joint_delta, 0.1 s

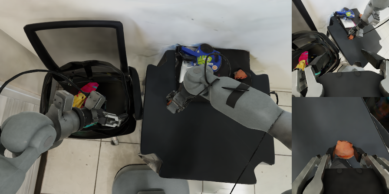R joints -132 -69 76 81 34 8 -59, 483 -71 43, -10 12 -99, 65 76 3, 51. L joints 72 44 -34 -116 -132 33 20, 434 171 268, 29 -53 -80, -51 -79 34, 100. Camera 345 87 894, 21 -3 -98, 1 -100 3

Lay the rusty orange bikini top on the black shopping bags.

R506518494504501500499496 L500500500500500500500501
